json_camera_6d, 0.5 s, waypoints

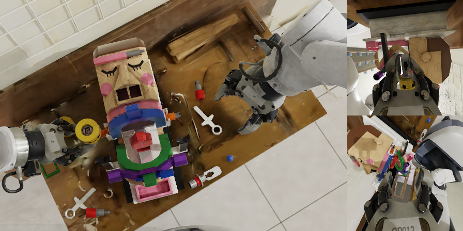R 103 -9 824, -40 35 84, 70 71 4, 64. L -178 49 967, 74 -7 67, -25 -95 18, 22. Camera 1114, 0 -26 -97
{"right": {"position": [0.103, -0.009, 0.824], "rotation": [0.583, -0.610, 0.537, 0.704, 0.709, 0.040], "gripper": 0.064}, "left": {"position": [-0.178, 0.049, 0.967], "rotation": [-0.625, 0.294, 0.723, -0.245, -0.953, 0.175], "gripper": 0.022}}

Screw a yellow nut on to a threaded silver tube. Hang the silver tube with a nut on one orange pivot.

{"right": {"position": [0.103, -0.010, 0.824], "rotation": [0.583, -0.610, 0.537, 0.704, 0.709, 0.041], "gripper": 0.064}, "left": {"position": [-0.176, 0.048, 0.968], "rotation": [-0.624, 0.295, 0.724, -0.246, -0.953, 0.176], "gripper": 0.008}}
